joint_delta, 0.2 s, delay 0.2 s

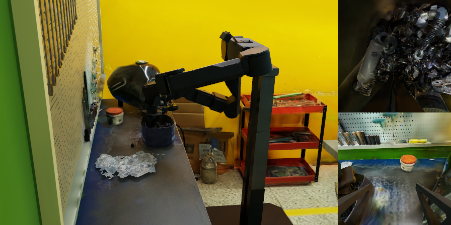R joints 2 4 -1 -113 -6 0 42, 443 -215 160, 94 3 -35, 2 -100 -3, 99. L joints 75 5 -104 53 14 -70 -23, 474 -41 66, 8 5 -100, -59 80 -1, 2. Camera 552 1791 824, -9 -94 -34, -100 10 0

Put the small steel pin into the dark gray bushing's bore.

L539473548501647464426498
